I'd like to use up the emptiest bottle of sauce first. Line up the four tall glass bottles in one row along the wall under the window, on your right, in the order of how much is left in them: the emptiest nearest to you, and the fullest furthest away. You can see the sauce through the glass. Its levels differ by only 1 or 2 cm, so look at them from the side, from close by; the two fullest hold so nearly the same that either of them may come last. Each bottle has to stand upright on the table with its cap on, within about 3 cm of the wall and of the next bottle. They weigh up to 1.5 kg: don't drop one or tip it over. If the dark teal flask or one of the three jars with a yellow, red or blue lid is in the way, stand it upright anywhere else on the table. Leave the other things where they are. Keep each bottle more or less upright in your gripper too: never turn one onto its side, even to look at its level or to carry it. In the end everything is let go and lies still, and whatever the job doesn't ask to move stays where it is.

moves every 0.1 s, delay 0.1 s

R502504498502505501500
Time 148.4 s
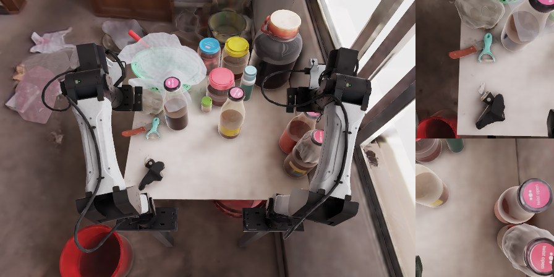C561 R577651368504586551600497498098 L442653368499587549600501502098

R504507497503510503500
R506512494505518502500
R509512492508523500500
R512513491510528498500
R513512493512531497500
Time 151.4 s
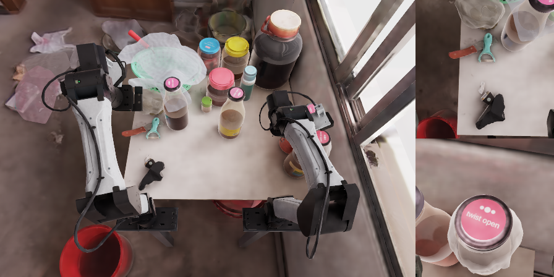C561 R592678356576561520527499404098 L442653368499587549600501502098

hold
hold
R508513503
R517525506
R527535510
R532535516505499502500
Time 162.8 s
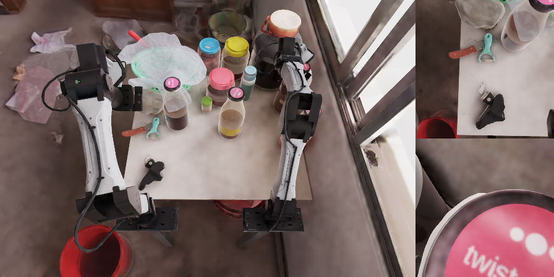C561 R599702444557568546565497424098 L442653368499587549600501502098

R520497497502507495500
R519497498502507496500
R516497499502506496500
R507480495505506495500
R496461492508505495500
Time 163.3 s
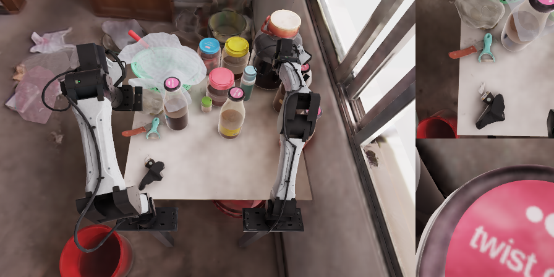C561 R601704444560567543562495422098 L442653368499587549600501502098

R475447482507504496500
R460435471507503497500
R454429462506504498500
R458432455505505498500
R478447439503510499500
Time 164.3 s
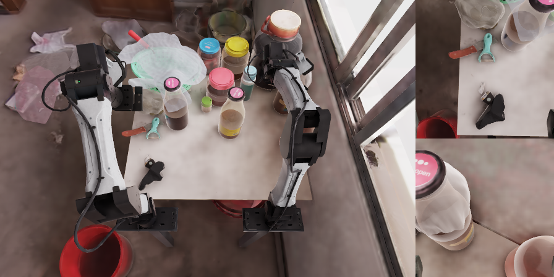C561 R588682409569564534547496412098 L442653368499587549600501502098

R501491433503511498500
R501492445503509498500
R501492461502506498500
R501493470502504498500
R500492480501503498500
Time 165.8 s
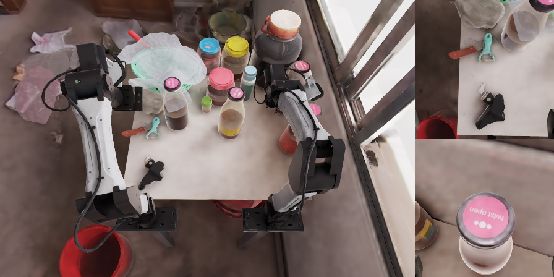C561 R590679383574561526534499406098 L442653368499587549600501502098

hold
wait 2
R509512504
R517523507
R528533511
R535536516
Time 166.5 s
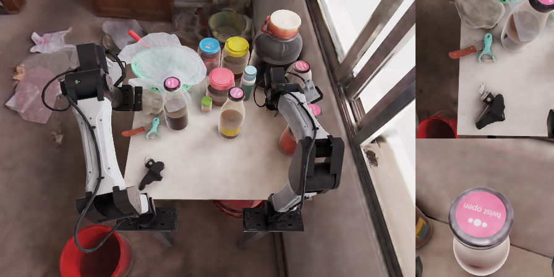C561 R594685382575561524533496406098 L442653368499587549600501502098

R533534522503498502500
R528533524503496502500
R520524524503495502500
R515518521504496502500
R509510518503496502486
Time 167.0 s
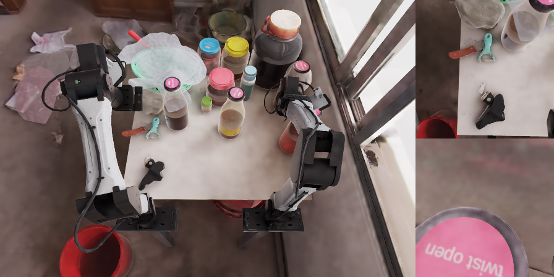C561 R605696386576561523532496405098 L442653368499587549600501502098

R504507513503497502486
R502507510501497503493
R501507508501498503500
R501507506500498503500
R501507506500498503500
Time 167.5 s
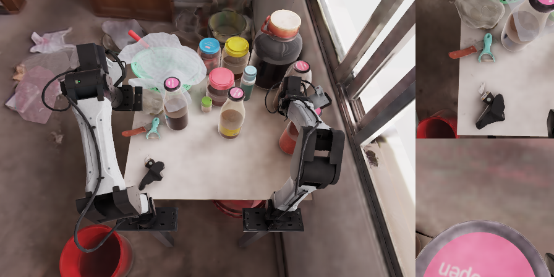C561 R606696388575560526534497406085 L442653368499587549600501502098

R501506505500499502460
R501504504501499501460
R500501503501500501460
R500501502501500501460
R500501502501500501460
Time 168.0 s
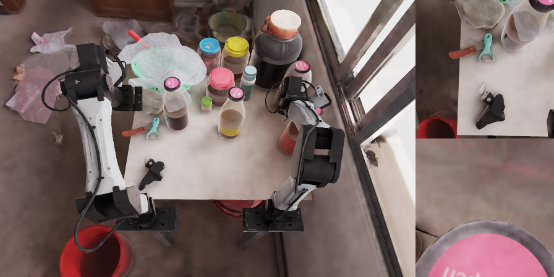C561 R606698389574562526535498406064 L442653368499587549600501502098

R500501502501500501460
R506483507507502496490
R512465512514505491490
R513454513516506489490
R515443513519507487490
R504444507513505491490
R494445502508503495490
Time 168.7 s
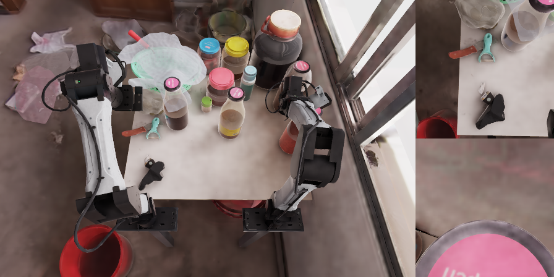C561 R606698389574562526535498406063 L442653368499587549600501502098

R483444497504501498490
R475444492501500499490
R482445495505501496490
R493446498508502493490
R505446501512504490490
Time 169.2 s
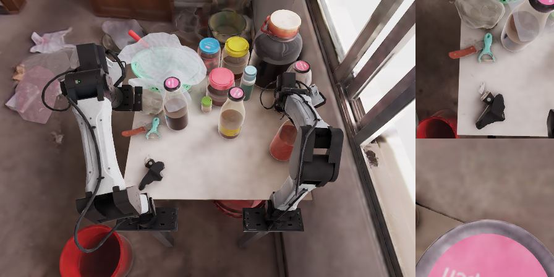C561 R597697386567572521539491408063 L442653368499587549600501502098

R509445503513504489490
R511445504513504488490
R511445504513504488490
R512446504513503488490
R512448505513503488490
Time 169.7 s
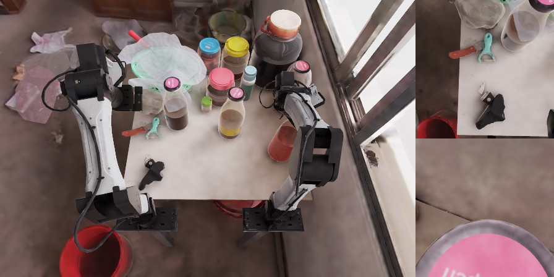C561 R597695385566572520538491408063 L442653368499587549600501502098

R512454504513504488490
R512464503510504489490
R511477501506504489490
R510488499502504491490
R508495499500503493490
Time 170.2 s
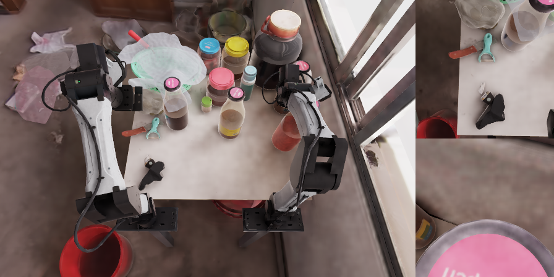C561 R598684387570566527537499407063 L442653368499587549600501502098

R506497500500502495490
R504498501501502496490
R503499501501501497490
R502500502
R501501502
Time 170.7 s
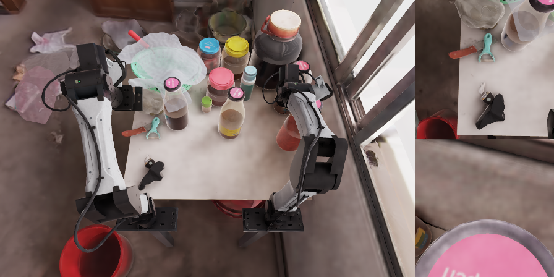C561 R599683386573563526535498406063 L442653368499587549600501502098

R501502501
R501503500
R501503499
R501504498
R505497511501497500490
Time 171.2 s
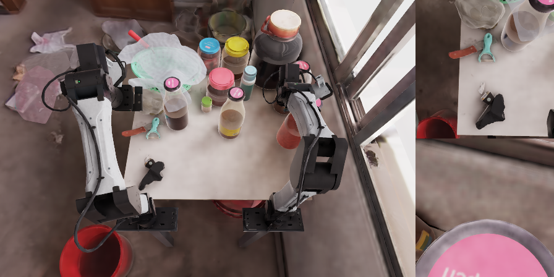C561 R599683387573563527535499406063 L442653368499587549600501502098

R509490525504493501490
R513484541505490501490
R514480555506488502490
R511484559503491502490
R505489557502494502490
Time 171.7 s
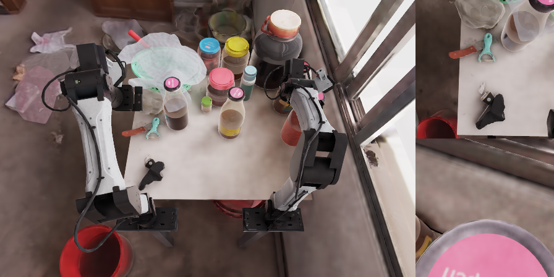C561 R604680396573561530541494409063 L442653368499587549600501502098

R500502549503496503490
R498514538502498504490
R497524524501498504490
R497528516501498504490
R498527512502498504490
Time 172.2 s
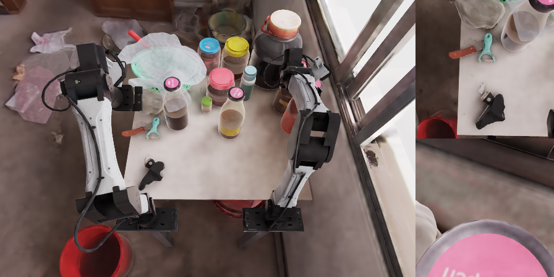C561 R605687409573562529542493409063 L442653368499587549600501502098

R498527510504498504490
R497527510504498504490
R497528510504498504490
R497525509503498504490
R497523508503498504490
